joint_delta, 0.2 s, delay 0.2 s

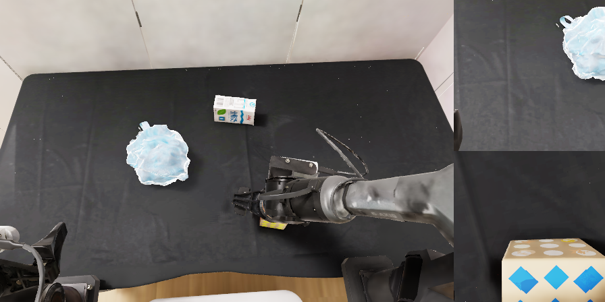R joints 61 99 -41 -27 38 96, 176 -103 49, 24 -7 -97, -24 -97 1, 99. L joints 2 1 -29 -5 70 3, 95 293 247, 79 -4 -61, -3 -100 2, 99. Camera -6 3 684, 45 -2 -89, -5 -100 0

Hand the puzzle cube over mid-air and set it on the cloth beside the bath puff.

R489503515494484506500
